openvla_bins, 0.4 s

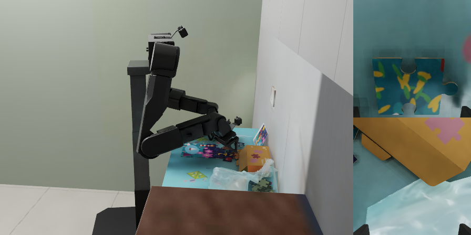R 248 136 1582, 43 73 53, 49 31 -82, 62. L 206 110 2009, 0 94 35, -24 34 -91, 70. Base. Camera 811, 0 -94 -34

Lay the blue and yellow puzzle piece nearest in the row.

128 128 128 128 128 128 158 128 133 131 128 128 128 176 128 128 128
